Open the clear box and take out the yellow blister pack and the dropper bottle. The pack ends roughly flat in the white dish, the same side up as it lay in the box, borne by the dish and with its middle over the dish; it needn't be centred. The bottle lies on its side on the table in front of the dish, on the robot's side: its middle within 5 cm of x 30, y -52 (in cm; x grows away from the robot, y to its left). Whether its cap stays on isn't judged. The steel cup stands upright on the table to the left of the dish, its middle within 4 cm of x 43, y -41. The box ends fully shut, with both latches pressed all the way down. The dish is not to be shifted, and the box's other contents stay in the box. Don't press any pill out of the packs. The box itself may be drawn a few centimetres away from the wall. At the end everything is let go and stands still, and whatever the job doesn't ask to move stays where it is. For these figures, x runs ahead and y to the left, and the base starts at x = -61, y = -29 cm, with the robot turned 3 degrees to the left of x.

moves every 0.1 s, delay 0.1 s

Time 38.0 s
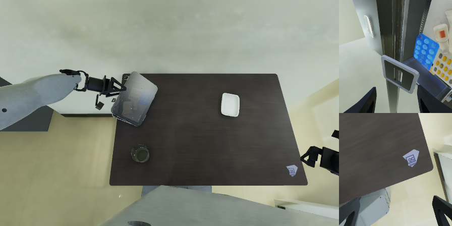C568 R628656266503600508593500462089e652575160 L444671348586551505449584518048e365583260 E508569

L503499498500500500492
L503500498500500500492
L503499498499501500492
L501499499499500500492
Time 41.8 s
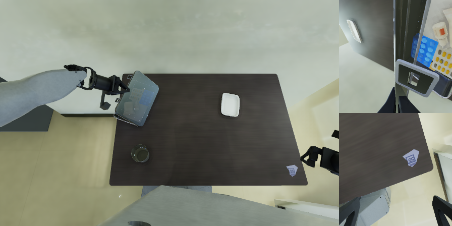C568 R628656266503600508593500462089e652575160 L451665345570570510430567524002e362577258 E508569

L520480493507501517500
L521482493507501516500
L522484493507501516500
L524485494508501516500
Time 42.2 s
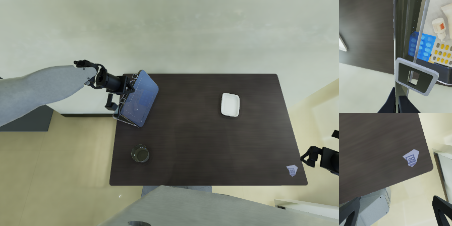C568 R628656266503600508593500462089e652575160 L458660342550585516415545529002e361575259 E508569

L526487494508501516500
L529489493507501515500
L529491493507501515500
L529493493507501516500
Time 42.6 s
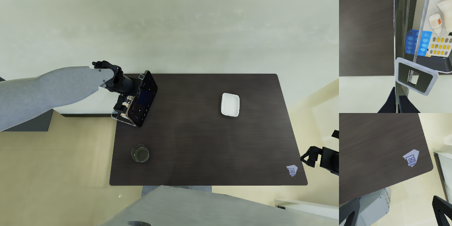C568 R628656266503600508593500462089e652575160 L465658339528593524407519532002e365578264 E508569

L529495493507501516500
L529497493507501516500
L527498494507501514500
L524499494506501512500
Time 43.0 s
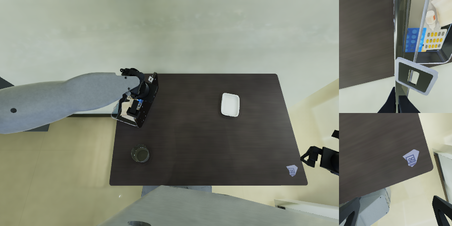C568 R628656266503600508593500462089e652575160 L473658336505594532406493533002e374586272 E508569

L520499496504501509500e522509520
L514498498502501504500e513502514
L511497500502500503500
L508498501503499505500
